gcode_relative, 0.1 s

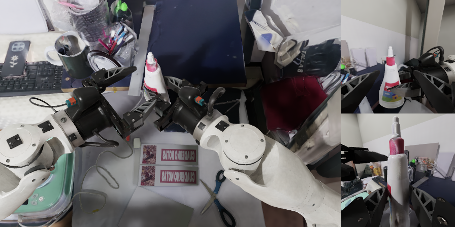R 473 40 466, 68 72 -13, 73 -69 -1, 40. L 435 61 528, 63 -78 -6, -78 -63 0, 81. Camera 102 -8 1051, 46 1 -89, 3 -100 0

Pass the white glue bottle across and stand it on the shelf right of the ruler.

T1 G91 G1 X33.3 Y-22.1 Z-1.6 A0.4 B-0.1 C-4.3 S0.0
T2 G91 G1 X0.0 Y0.0 Z0.0 A0.0 B0.0 C0.0 S82.2
